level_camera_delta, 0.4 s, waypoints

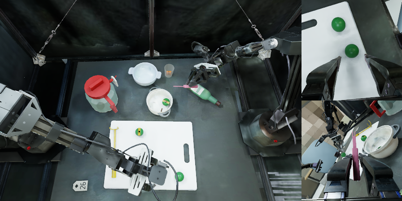R 154 684 409, -79 2 -62, -41 74 54, 13. L 8 757 56, 54 83 -16, -29 1 -96, 48. Camera 811, -1 90 44, 100 1 0

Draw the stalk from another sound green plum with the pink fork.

R488490493502500501487 L519529495500500500501
